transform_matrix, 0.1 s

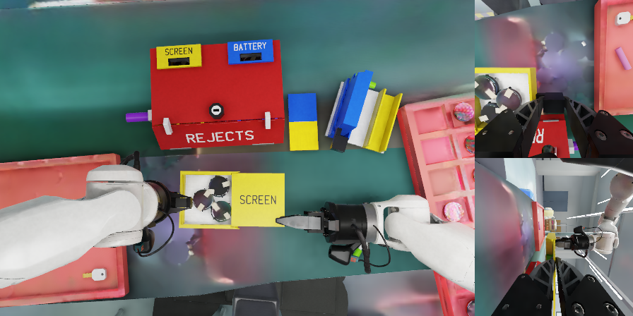R 249 -51 128, 1 100 1, 0 0 100, 3. L 285 185 130, 0 0 -100, 0 100 0, 32. Camera 301 -1 868, 9 5 -99, 0 -100 -5
right matrix: -1.000 -0.003 0.008 0.249 0.008 -0.005 1.000 -0.051 -0.003 1.000 0.005 0.128; gripper: 0.003
left matrix: -1.000 0.005 0.004 0.285 0.005 1.000 0.002 0.185 -0.004 0.002 -1.000 0.130; gripper: 0.032

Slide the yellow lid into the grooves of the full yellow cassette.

right matrix: -1.000 0.001 0.007 0.248 0.007 -0.005 1.000 -0.045 0.001 1.000 0.005 0.128; gripper: 0.000
left matrix: -1.000 0.005 0.003 0.285 0.005 1.000 0.003 0.185 -0.003 0.003 -1.000 0.130; gripper: 0.017
